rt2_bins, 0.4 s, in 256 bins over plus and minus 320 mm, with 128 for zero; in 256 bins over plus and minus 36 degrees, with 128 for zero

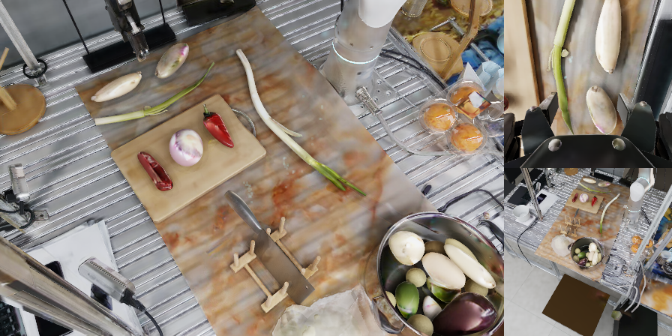R 508 -237 174, 0 0 -100, 14 -99 0, 70. Camera 623 546 990, -24 -39 -89, -88 48 2

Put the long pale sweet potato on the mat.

0 127 128 129 128 128 128 69
